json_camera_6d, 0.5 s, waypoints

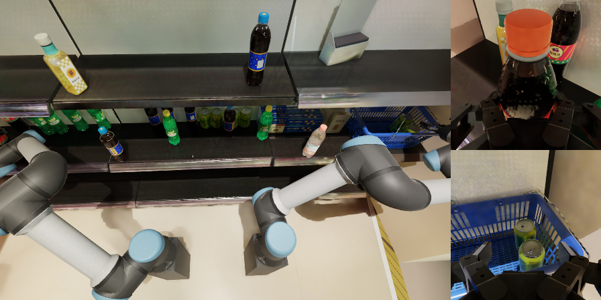R 968 -119 992, 22 -40 89, 97 23 -13, 85. L -1108 -69 1014, -53 -20 83, 77 -52 37, 59. Camera 960, 2 -57 -82
{"right": {"position": [0.968, -0.119, 0.992], "rotation": [0.148, -0.887, -0.438, 0.965, 0.226, -0.132], "gripper": 0.085}, "left": {"position": [-1.108, -0.069, 1.014], "rotation": [-0.353, -0.834, -0.425, 0.774, -0.515, 0.367], "gripper": 0.059}}

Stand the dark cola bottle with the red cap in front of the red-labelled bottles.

{"right": {"position": [0.968, -0.119, 0.992], "rotation": [0.148, -0.887, -0.437, 0.965, 0.226, -0.132], "gripper": 0.085}, "left": {"position": [-1.108, -0.065, 1.020], "rotation": [-0.353, -0.833, -0.425, 0.774, -0.515, 0.367], "gripper": 0.085}}
